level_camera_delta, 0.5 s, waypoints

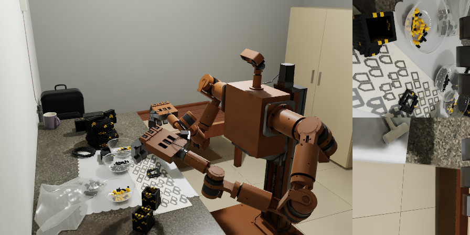R -122 759 1866, -8 100 -4, -48 -8 -88, 79, tips -133 -43 139, -181 -132 130, -160 -163 127, -135 -189 115. L -52 647 1289, 8 93 36, -98 14 -13, 78, tips -134 52 135, -170 140 128, -145 168 127, -119 192 115. Base. Head -9 43. Camera 868, 0 34 94, 100 0 0

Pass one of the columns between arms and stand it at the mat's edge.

R500500500500500500500t500499499i500500500m501501500r499500500 L456564416504507499499t500500500i499500500m500500500r500500500 B500500500
